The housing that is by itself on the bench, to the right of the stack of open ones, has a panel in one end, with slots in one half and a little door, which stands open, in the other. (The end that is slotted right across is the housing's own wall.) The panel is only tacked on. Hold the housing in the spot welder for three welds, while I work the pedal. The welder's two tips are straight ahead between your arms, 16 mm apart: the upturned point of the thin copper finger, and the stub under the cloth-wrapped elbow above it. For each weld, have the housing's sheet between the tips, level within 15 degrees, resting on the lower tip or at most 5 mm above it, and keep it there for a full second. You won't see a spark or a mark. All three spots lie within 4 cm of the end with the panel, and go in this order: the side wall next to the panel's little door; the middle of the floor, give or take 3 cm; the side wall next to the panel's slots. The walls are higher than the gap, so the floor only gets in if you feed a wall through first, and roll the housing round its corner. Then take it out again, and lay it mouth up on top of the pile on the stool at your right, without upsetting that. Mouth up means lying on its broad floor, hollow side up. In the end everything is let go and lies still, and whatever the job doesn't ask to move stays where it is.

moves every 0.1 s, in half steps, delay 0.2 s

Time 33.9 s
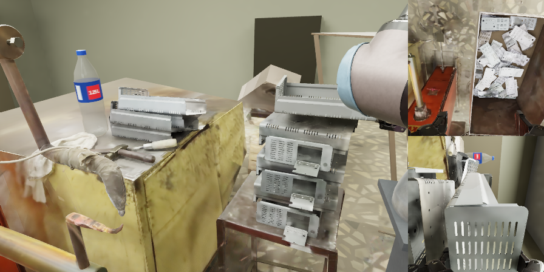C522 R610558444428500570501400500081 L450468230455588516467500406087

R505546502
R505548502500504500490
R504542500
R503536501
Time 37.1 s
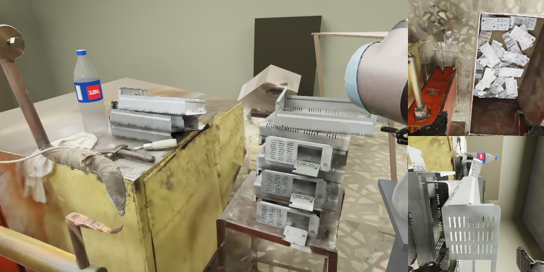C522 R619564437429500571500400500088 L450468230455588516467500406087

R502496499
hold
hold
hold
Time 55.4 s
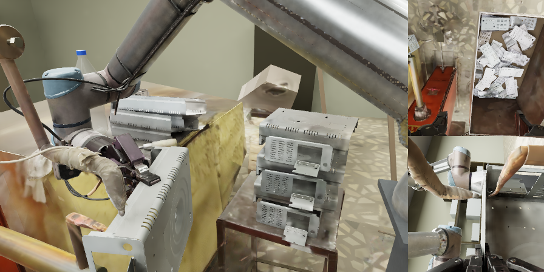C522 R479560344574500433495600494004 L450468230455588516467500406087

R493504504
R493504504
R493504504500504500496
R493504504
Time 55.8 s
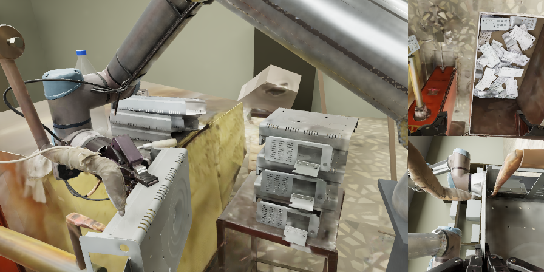C522 R478561345573500432495600494004 L450468230455588516467500406087

R493504504
R494504501
R497502502
hold
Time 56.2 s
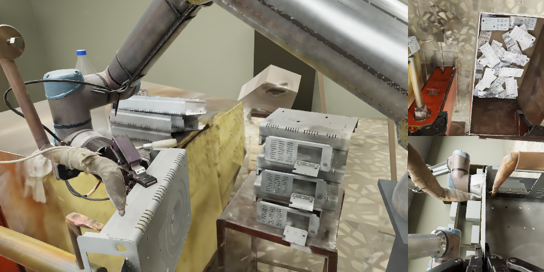C522 R477561345572500431495600495004 L450468230455588516467500406087

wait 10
R509494495
R518488492500502500496
R527488487
R535488485
R539492483502502503496
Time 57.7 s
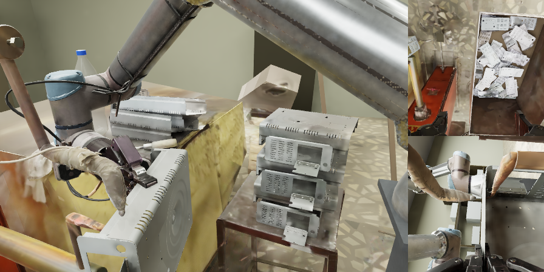C522 R478561345572499430496600494004 L450468230455588516467500406087

R542494481
R543496483500502504496
R545498482
R545496482500502504496
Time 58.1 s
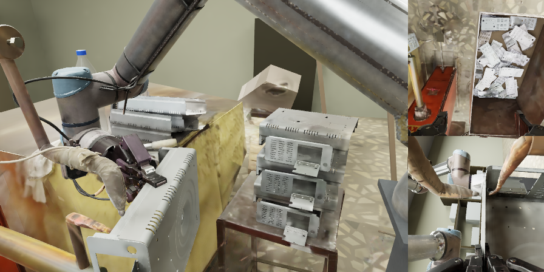C522 R482560343571500430495600495004 L450468230455588516467500406087

R545494482
R541486484503502505496
R540482485503502505496
R533474486504502507496
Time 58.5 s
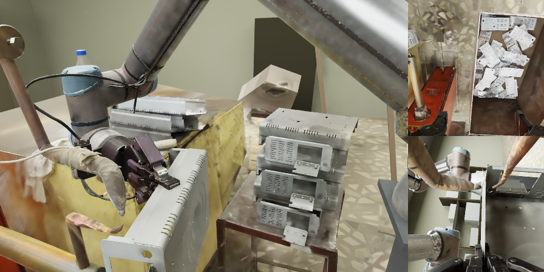C522 R487560341571501429494600495004 L450468230455588516467500406087

R530468488504502507496
R525462491502502508496
R520458491502502508496
R518456492502502508496
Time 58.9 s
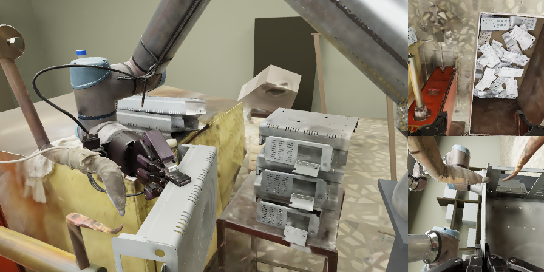C522 R492557339570503429491600496004 L450468230455588516467500406087

R517454493503502505496
R515454494503502505496
R515454494503500505496
R515452494503500505496
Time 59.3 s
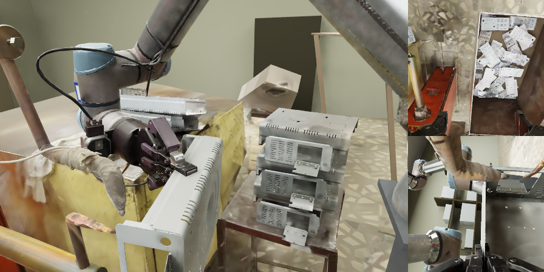C522 R494552338569506428488599497004 L450468230455588516467500406087

R515452494504500507496
R515452494504500507496
R515454494504502507496
R515454494503502505496
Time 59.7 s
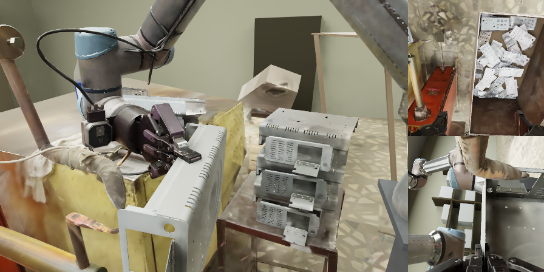C522 R496546337569508428486599498004 L450468230455588516467500406087

R515454494501502506496
R515454494501502506496
R515454494501500506496
R515452494503500505496
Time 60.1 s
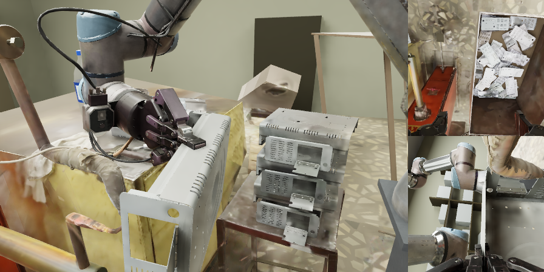C522 R497541336568511428484599500004 L450468230455588516467500406087

R515452494504500507496
R515452494504500507496
R515454494504502507496
R515454494503502505496
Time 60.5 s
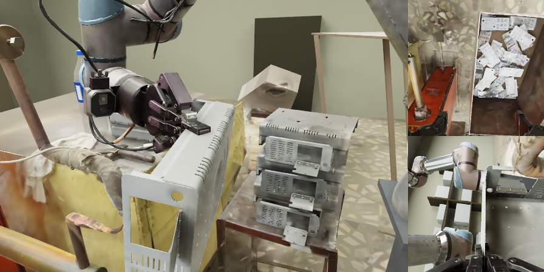C522 R499535336568513428482598500004 L450468230455588516467500406087

R515454494503502505496
R515454494504502507496
R515454494502502508496
R513454495504502511496
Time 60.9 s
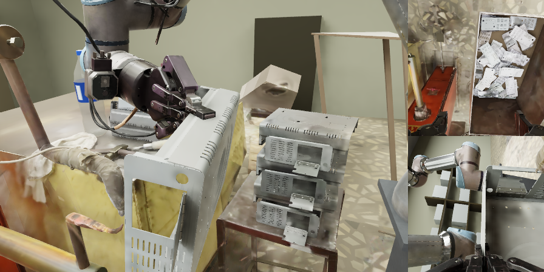C522 R501530335567516427479598502004 L450468230455588516467500406087

R513454495505502513496
R511454496510502522496
R509454500514502529496
R498462501513502527496
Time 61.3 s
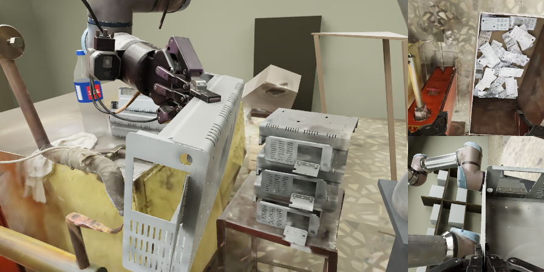C522 R503524334566520427475597504004 L450468230455588516467500406087

R489472504511500524496
R482480505507500517496
R482486505504500511496
R481490506504500516496
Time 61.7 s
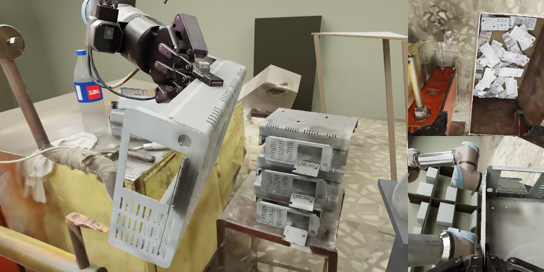C522 R503520334563529428466594508004 L450468230455588516467500406087

R480494504506498519496
R480496504506498524496
R488500502508498527496
R496502500508500527496
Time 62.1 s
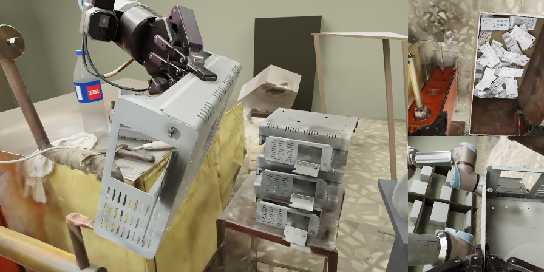C522 R501519335561534428461592510004 L450468230455588516467500406087

R502504499507500526496
R508506498506500524496
R508506498505500522496
R508506498505500518496
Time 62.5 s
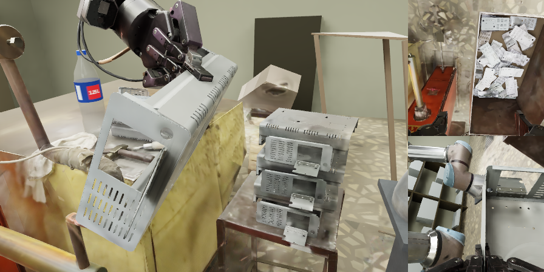C522 R500519335558542430451587512004 L450468230455588516467500406087

R505504497503500514496
R505504497504500511496
R505504497503500510496
R505504497503500510496
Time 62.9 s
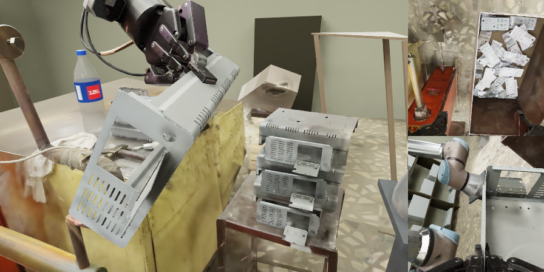C522 R501519335554549431444582514004 L450468230455588516467500406087

R506504499502500508496
R506504499502500508496
R506504499502500508496
R506504499502500508496
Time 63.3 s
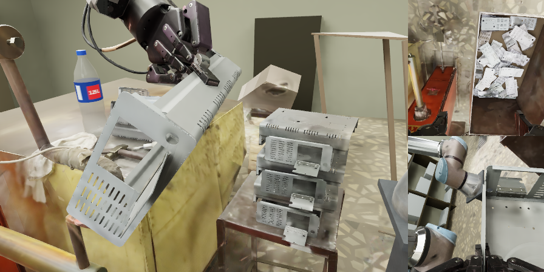C522 R502520334552551432441579515004 L450468230455588516467500406087

R505504497502502508496
R505504497502502508496
R505504497502502508496
R505504497502500508496
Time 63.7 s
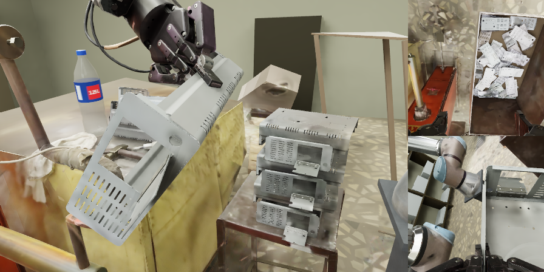C522 R502520334550553432439578516004 L450468230455588516467500406087

R503504498503500505496
hold
hold
hold
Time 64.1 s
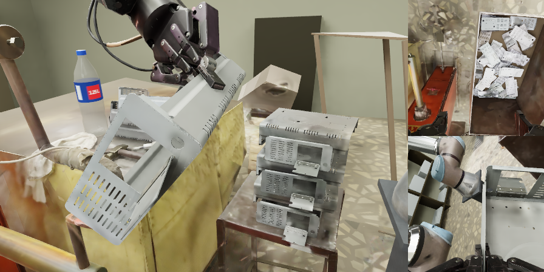C522 R503521334549555432437576516004 L450468230455588516467500406087

hold
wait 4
R503502501501500506496
R504504500503500510496
R514510497505500518496
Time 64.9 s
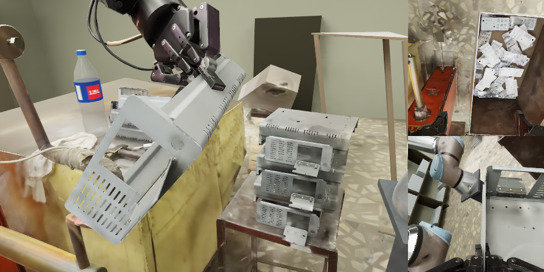C522 R503521334548556433436575517004 L450468230455588516467500406087

R521516493508502523496
R526522490509502529496
R530524488510502531496
R530528488509502532496
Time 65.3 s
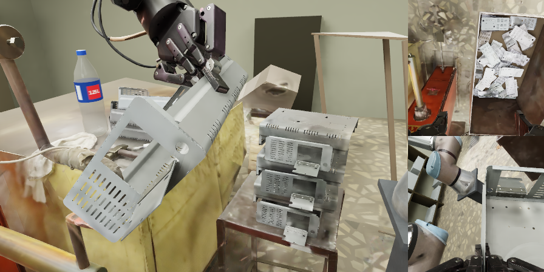C522 R505522333544560434432571519004 L450468230455588516467500406087

R530530488509502532496
R530532488509502532496
R528534489510502531496
R526538490510502531496
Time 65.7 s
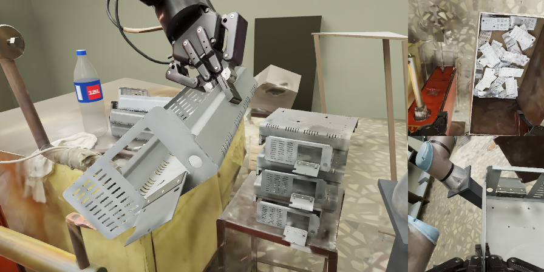C522 R508525332535568436423560522004 L450468230455588516467500406087

R524538489510502531496
R520542491509502529496
R517542493509500529496
R513544495509500529496
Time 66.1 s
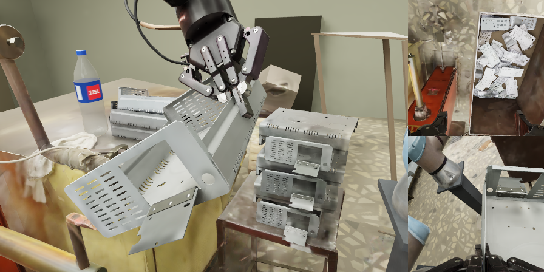C522 R511529331527574438417550525004 L450468230455588516467500406087

R510546494509500529496
R507546496509502529496
R505546497509502529496
R503548496509502529496
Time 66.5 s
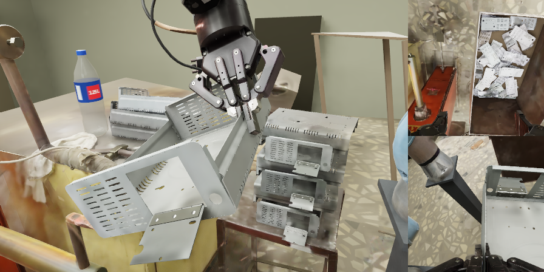C522 R514535330516580442411537527004 L450468230455588516467500406087

R499548498511502528496
R496548500511502528496
R492546502511502528496
R489546504511502528496
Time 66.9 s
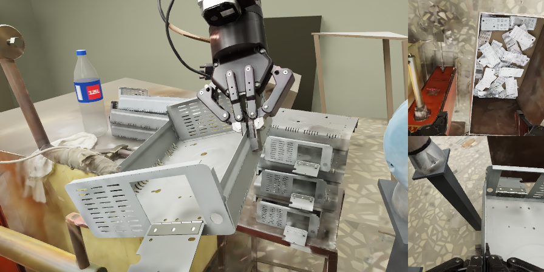C522 R514540329506583445408525529004 L450468230455588516467500406087

R487544505510502526496
R489534504507500521496
R485530506507500521496
R484526509506500519496
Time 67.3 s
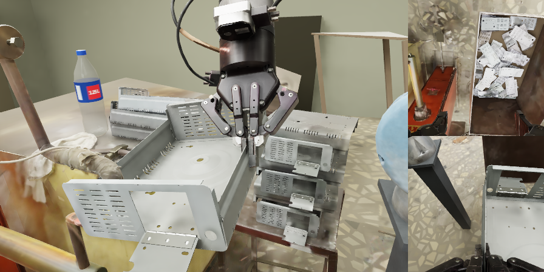C522 R513545330497586449406515530004 L450468230455588516467500406087

R484524509505500518496
R483522510504500516496
R483518510505500513496
R481516511505500513496
